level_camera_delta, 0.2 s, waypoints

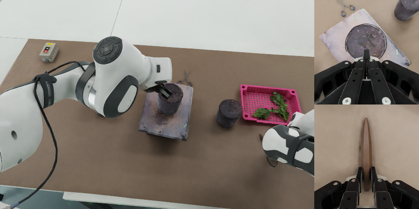R 446 847 327, -2 99 10, 97 0 25, 17. L 19 628 468, 37 87 33, 66 0 -75, 0. Camera 864, -1 84 55, 100 1 0

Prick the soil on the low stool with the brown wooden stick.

R499476500501500500483 L501501500500500500501
